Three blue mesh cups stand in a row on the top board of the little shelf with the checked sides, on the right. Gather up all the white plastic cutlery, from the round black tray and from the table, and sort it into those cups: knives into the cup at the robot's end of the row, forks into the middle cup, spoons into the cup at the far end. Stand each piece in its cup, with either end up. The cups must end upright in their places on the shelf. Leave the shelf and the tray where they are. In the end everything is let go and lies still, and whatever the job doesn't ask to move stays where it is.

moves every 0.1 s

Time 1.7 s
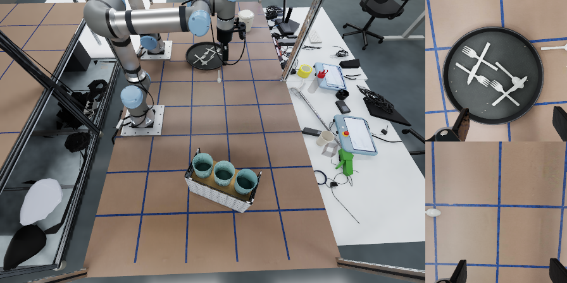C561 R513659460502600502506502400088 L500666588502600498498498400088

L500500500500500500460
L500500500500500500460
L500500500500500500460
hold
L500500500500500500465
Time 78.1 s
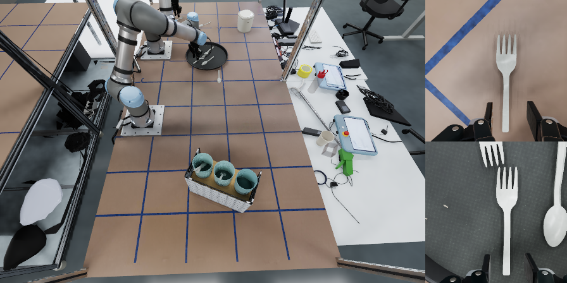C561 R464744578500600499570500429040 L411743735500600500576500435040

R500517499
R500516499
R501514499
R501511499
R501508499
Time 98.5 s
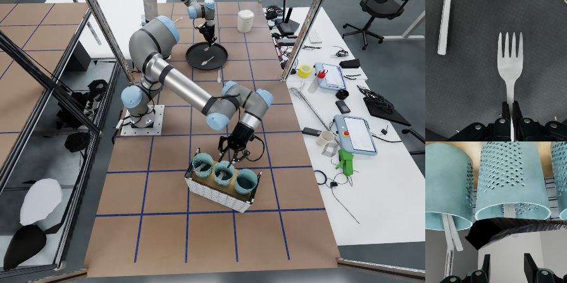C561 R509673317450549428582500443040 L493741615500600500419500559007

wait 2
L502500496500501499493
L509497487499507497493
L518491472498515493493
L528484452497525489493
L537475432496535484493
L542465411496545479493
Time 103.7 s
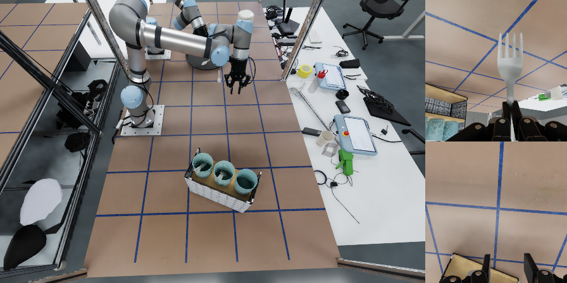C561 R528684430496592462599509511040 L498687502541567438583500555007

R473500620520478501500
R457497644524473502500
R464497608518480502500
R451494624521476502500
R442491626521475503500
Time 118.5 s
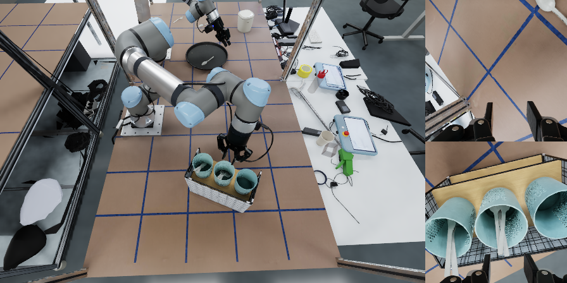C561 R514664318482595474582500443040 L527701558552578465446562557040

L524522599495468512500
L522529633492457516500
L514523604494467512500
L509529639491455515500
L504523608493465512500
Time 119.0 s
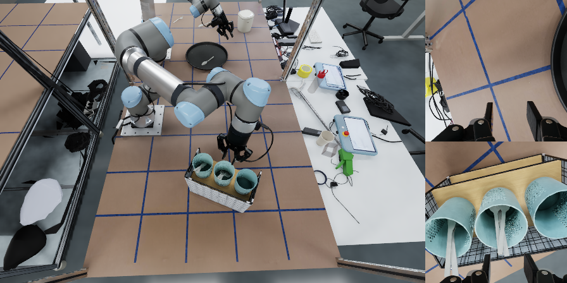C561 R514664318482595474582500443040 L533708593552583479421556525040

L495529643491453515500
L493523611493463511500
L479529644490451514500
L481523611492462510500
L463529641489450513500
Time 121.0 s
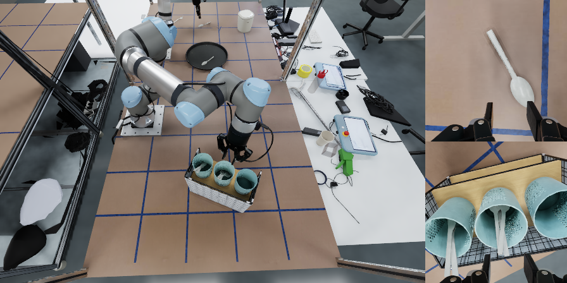C561 R514664318482595474582500443040 L466736718515598510508509401040

L383520555490450507500
L406516541492461506500
L400516537492459506500
L401515531492460505500
L401515526492460505500
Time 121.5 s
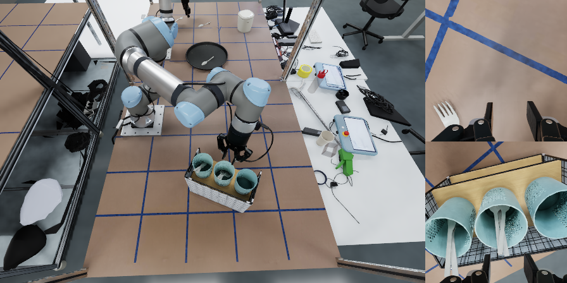C561 R514664318482595474582500443040 L435741731505600505551502414040

L407513521493462505500
L421511515494468504500
L441508509496477503500
L462505505497485502500
L478503503498492501500
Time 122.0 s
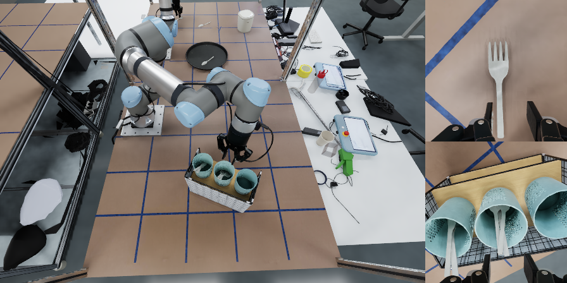C561 R514664318482595474582500443040 L414743735501600501575500434040

L488502501499496501500
L494502500
L497501500
hold
hold
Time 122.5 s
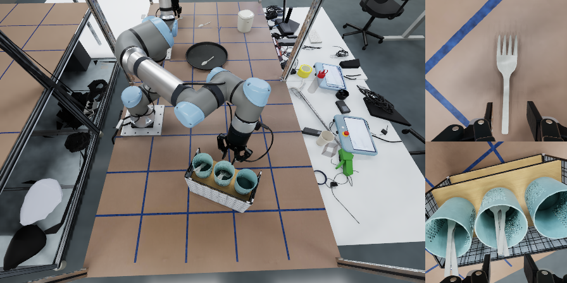C561 R514664318482595474582500443040 L411744735500600500577500436040

R504501504500498501500
R517506515501493501500
R536513533503486501500
R559522557504476502500
R581532585506466503500
R569528575505471502500
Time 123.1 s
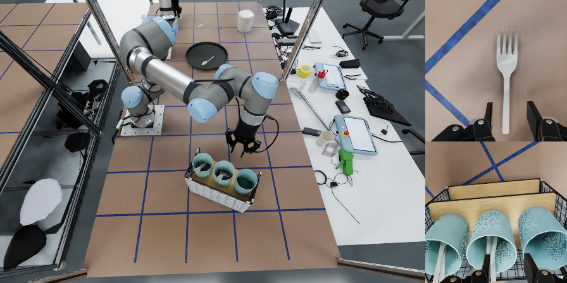C561 R526668330485595474591503458040 L411744735500600500576500436040

R581535599506463503500
R559528577505472502500
R572536607506463503500
R555529585505471503500
R568539623506461504500
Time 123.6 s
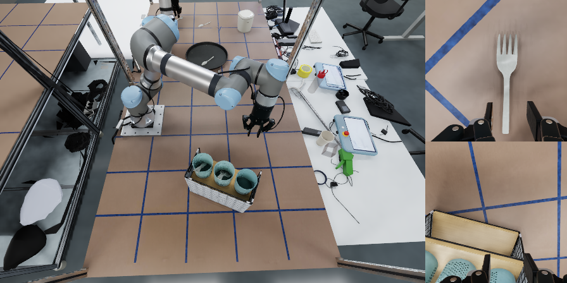C561 R546677358491596475599507491040 L411744735500600500576500436040

R551531598505469503500
R561542640506458504500
R545533611504467503500
R550545656506455504500
R536535623504464503500
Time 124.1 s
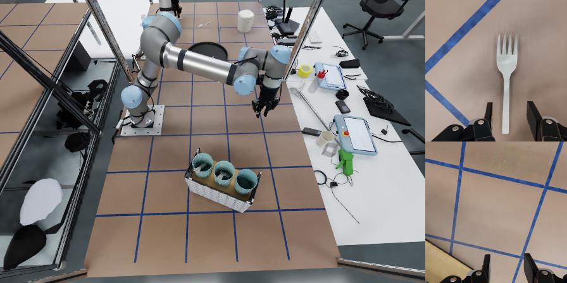C561 R562688394497597478595509530040 L411744735500600500577500436040

R525527594503473503500
R524536632504463504500
R516529604503471503500
R514543661505456505500
R508535630504464504500
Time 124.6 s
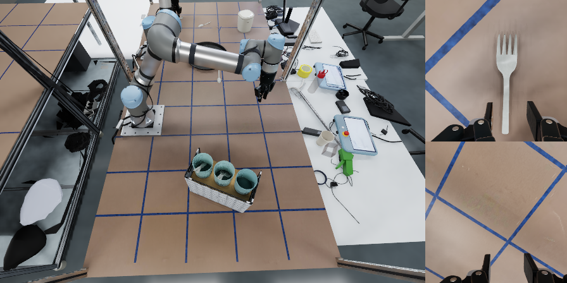C561 R569698431501598481578511562040 L411744735500600500577500436040

R504528601503473503500
R494537639504462504500
R493530609503470503500
R478544664504456504500
R479535631503464504500
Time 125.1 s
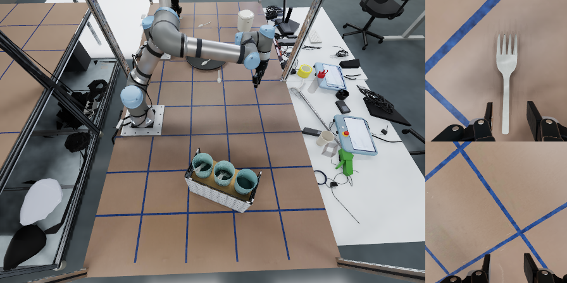C561 R567708469504599486551510586040 L411744735500600500577500436040

R481527600502473503500
R464536633503463504500
R469529603503471503500
R445541650504458504500
R454533619503466503500
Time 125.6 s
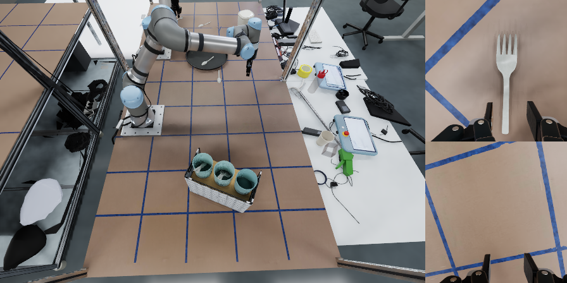C561 R558717506504599491517508598040 L411744735500600500577500436040

R430542650503457504500
R443533614502466503500
R420540636503459504500
R435531602502468503500
R415537619503462504500
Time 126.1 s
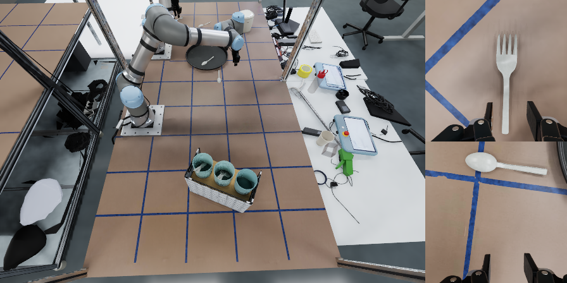C561 R538728544504600495478506597040 L411744735500600500577500436040

R433528588502471503500
R416533600502466503500
R435525574502474502500
R422529580502471503500
R417529578502471503500
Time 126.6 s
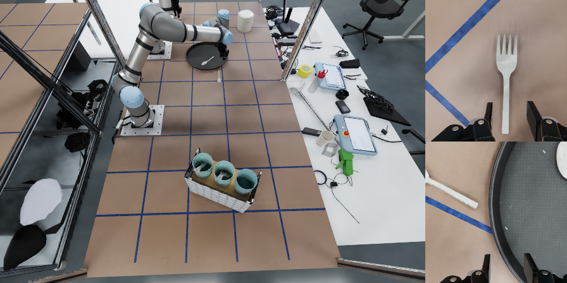C561 R516736570502600498449502586040 L411744735500600500577500436040

R418528573502472503500
R431523559501477502500
R452516539501484502500
R471510523500490501500
R484506512500495501500
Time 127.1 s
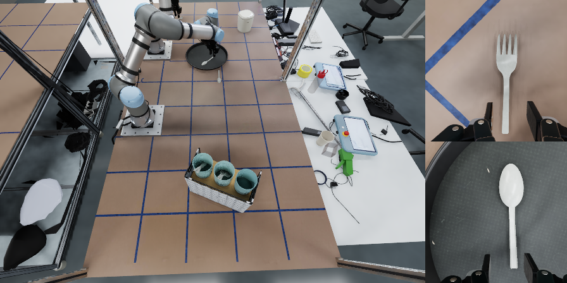C561 R497742586500600500432500573040 L411744735500600500577500436040

R492504505
R496502503
R498501501
hold
hold
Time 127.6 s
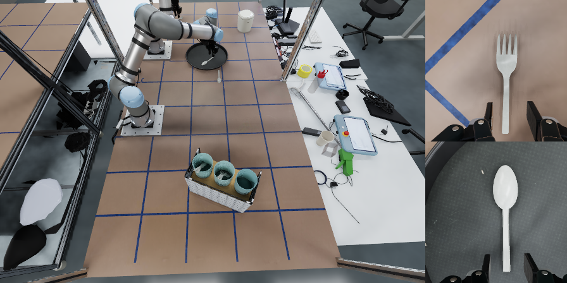C561 R496743587500600500431500572040 L411744735500600500577500436040

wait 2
R502506501
R503511503
R504516505500499500500
R505518506
R505515505
R504513504
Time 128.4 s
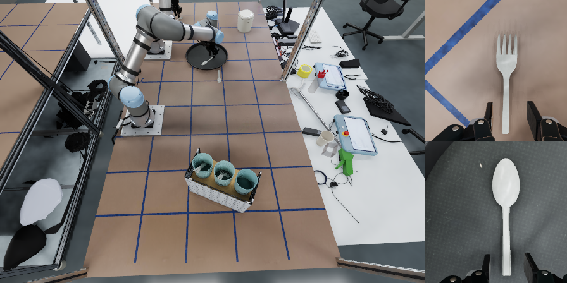C561 R497747588499600500430500571040 L411744735500600500577500436040

R503512502
R502509501
R501507501
R501504500500500499460
R501503500500500499460
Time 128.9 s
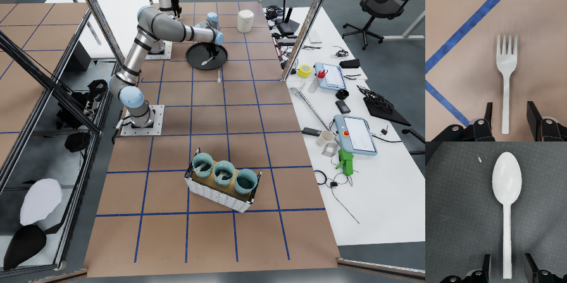C561 R497749589500600500430500571040 L411744735500600500577500436040

R500502500500500500460
hold
R500501500500500500472
R500500500500500500486
R500494500500500500492
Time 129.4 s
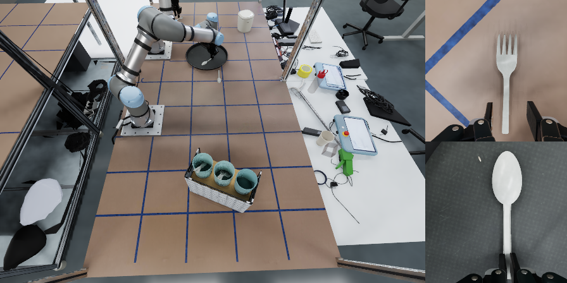C561 R497750589500600500430500571008 L411744735500600500577500436040

R500488500500500500492
R500482500500500500492
R500476500
R501471501
R501473501
R501478501
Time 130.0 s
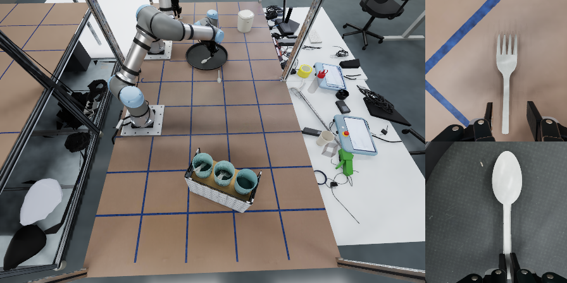C561 R497745588499600499430500571008 L411744735500600500577500436040

R501484501
R501489501
R501492501
R501494501
R501495501
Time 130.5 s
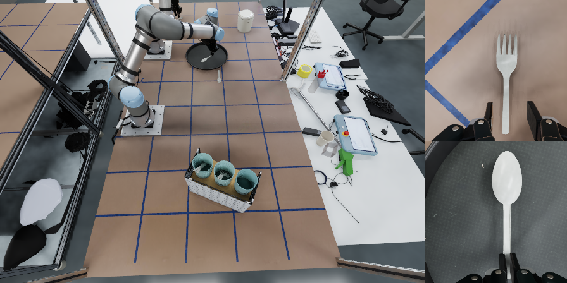C561 R497742589500600500430500571008 L411744735500600500577500436040

R500496500
R500498500
hold
hold
hold
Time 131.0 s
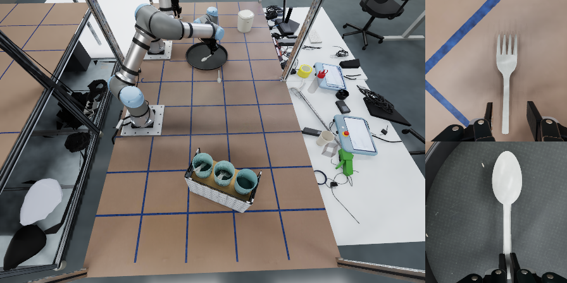C561 R497741589500600500430500571008 L411744735500600500577500436040

R500502500
R500502500
R500502500
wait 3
R507500494499502499492
R529496479498507497492
R561488453497516493492
R600479418494527489492
R590479426495524490492
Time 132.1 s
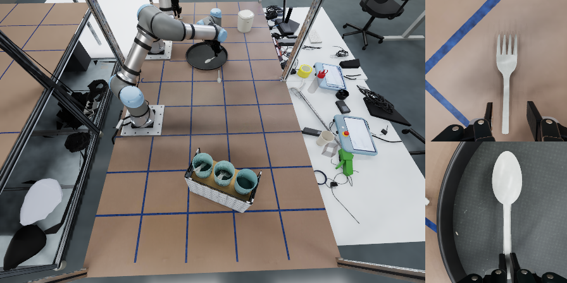C561 R509740580504600497438505578008 L411744735500600500577500436040

R615469393493533486492
R588473415495526489492
R613463375493535485492
R587469399495528488492
R566475422496521491492
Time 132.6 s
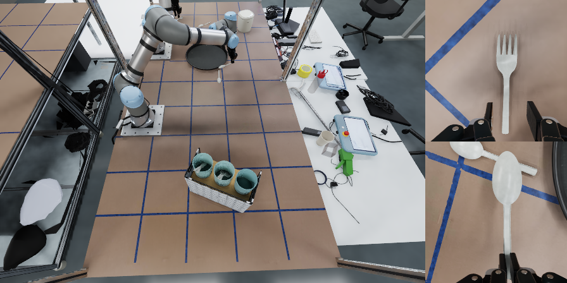C561 R540732550514598487466517593008 L411744735500600500577500436040

R585465380493531487492
R566471403494525490492
R593454338491540484492
R573461367492532487492
R554469395494525489492
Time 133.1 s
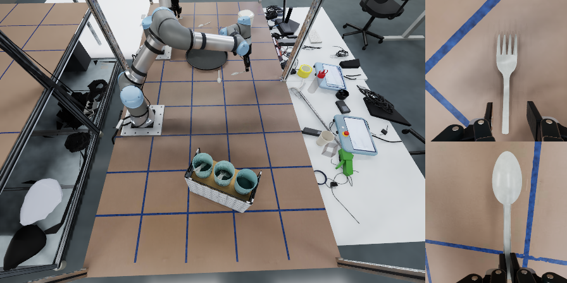C561 R563724516520595475498526597008 L411744735500600500577500436040

R564455344491536485492
R548463376493528488492
R538468399494523490492
R543452340490535485492
R532460371492528488492
